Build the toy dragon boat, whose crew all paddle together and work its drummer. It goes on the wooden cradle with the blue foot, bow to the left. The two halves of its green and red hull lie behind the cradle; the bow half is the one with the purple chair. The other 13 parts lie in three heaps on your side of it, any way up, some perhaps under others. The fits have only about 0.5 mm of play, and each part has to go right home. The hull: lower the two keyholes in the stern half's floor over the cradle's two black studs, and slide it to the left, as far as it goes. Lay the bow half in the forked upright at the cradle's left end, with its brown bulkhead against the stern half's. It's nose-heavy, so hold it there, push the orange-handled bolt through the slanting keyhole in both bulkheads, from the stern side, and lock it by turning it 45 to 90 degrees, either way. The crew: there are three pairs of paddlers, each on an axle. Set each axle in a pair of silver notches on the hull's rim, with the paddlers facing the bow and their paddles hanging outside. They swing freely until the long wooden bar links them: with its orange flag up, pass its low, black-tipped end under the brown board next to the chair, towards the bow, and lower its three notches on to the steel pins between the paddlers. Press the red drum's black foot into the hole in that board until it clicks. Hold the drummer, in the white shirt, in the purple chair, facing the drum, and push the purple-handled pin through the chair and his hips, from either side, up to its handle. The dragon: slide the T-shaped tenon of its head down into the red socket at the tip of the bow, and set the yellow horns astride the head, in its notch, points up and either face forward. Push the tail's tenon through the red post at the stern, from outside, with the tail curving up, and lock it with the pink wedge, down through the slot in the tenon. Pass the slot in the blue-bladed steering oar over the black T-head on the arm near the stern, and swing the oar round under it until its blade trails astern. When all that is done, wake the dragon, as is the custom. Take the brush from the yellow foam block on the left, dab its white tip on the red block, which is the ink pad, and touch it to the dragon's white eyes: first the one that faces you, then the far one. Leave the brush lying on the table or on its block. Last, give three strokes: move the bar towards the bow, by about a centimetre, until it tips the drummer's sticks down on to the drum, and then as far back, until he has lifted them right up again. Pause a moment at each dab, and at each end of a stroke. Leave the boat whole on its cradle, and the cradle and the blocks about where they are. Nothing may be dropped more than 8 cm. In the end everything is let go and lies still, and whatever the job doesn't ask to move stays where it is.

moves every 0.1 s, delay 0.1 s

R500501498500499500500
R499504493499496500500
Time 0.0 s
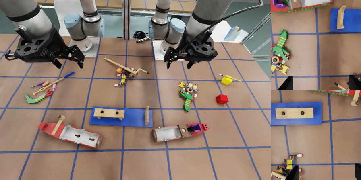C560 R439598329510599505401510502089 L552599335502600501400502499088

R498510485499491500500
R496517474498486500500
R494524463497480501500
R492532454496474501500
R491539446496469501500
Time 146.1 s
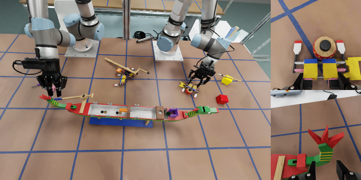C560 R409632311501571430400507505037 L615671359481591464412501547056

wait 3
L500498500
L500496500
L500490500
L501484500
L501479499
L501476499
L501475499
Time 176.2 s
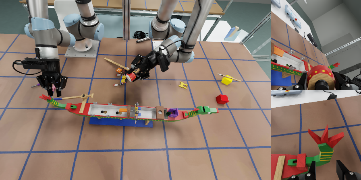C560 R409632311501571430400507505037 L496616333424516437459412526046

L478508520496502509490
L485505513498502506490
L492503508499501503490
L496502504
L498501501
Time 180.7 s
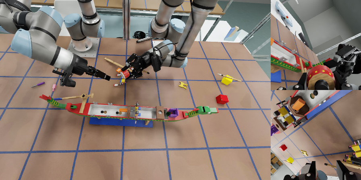C560 R474618334573567511440555559037 L490618338422509438466411529046

R531475512522505492500
R522482508516503495500
R514488505510502497500
R508494503506501498500
R504497501503501499500
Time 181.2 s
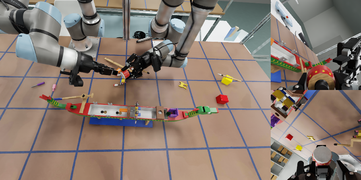C560 R483610337579558522447545572037 L490618338422509438466411529046

R502499500
hold
hold
hold
R505504501500499500524
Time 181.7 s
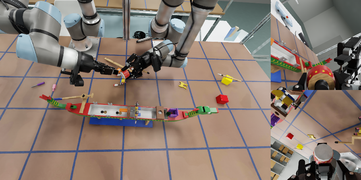C560 R483610337579557522448544573037 L490618338422509438466411529046

R509507502500499501524
R511508502500499501524
R512510503500500501524
R513511504500500501514
R512511504
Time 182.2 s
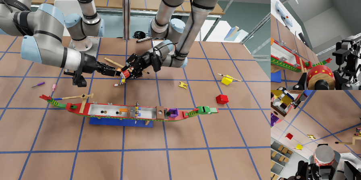C560 R485611338579557522447544573061 L490618338422509438466411529046

R511509503
R510508503
R509507503
R509507503
R508507503
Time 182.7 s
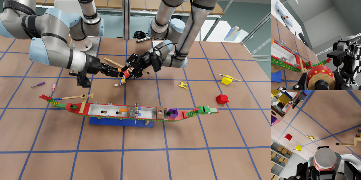C560 R489614339579558522447544573061 L490618338422509438466411529046

R508507503
R507506502
R506505502
R505505502
R505504502
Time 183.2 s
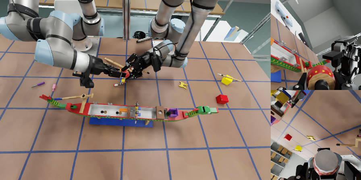C560 R491616339579558522447544573061 L490618338422509438466411529046

R505504502
R504504502
R504504502
R503504502
R503503501
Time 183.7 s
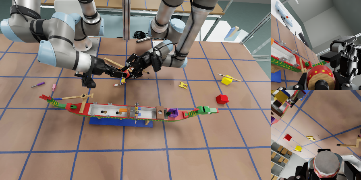C560 R493617340579558522447544573061 L490618338422509438466411529046

R503503501
R503503501
R503503501
R503503502
R503503501
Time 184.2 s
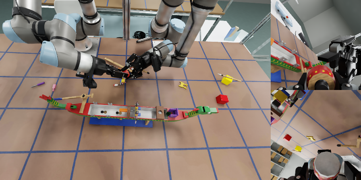C560 R493617340579558522447544573061 L490618338422509438466411529046

R503503501
R503503501
R503503501
R502502501
R501502501
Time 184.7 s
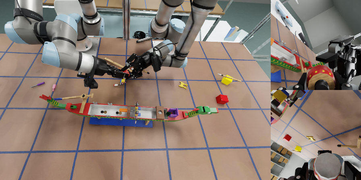C560 R494618340579558522447544573061 L490618338422509438466411529046

hold
R500501501499500500460
R500501501499500500460
R500500501500500500460
hold
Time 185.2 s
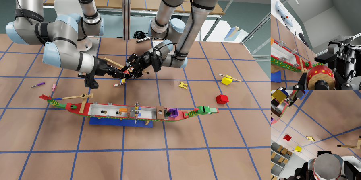C560 R495619340579558522447544573051 L490618338422509438466411529046

R500499500500500500460
R500499500500500500460
R500499500500500500460
R500499500500500500460
hold
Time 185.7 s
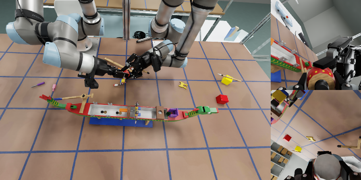C560 R495619340579558522447544573046 L490618338422509438466411529046

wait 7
L500500500500500500514
L500500500500500500510
L500500500500500500510
L500500500500500500510
L500500500500500500509
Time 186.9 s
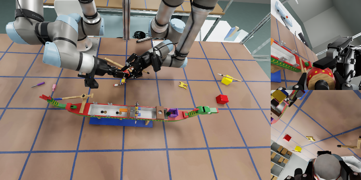C560 R495619341579558522447544573046 L490618338422509438466411529057

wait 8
L502500501
L504500503
L507499505
L509499507
L510498508
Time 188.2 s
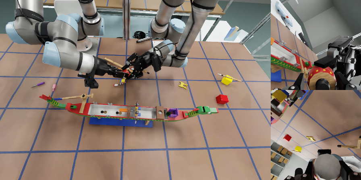C560 R495618340579558522447544573046 L491618339422509438466411529056

L509498508
L509499507
L508499507
L507499506
L507499506
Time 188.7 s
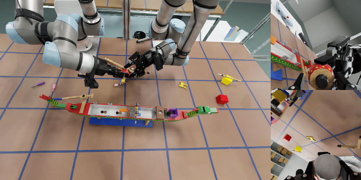C560 R495618340579558522447544573046 L493618341422509438466410529056

L506499505
L506499505
L505499504
L505499504
L504499504
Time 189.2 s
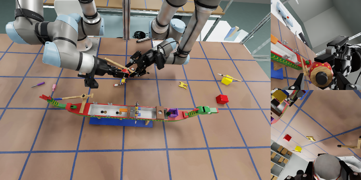C560 R495618340579558522447544573046 L495617342422509438466410529056

L504499503
L504499503
L503499503
L503499503
L503499503
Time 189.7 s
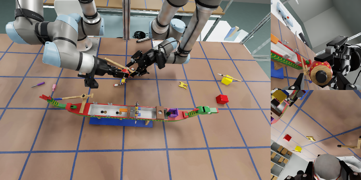C560 R495618340579558522447544573046 L496617343422509438466410529056

L503499503
L504499503
L504499503
L504499503
L503499502
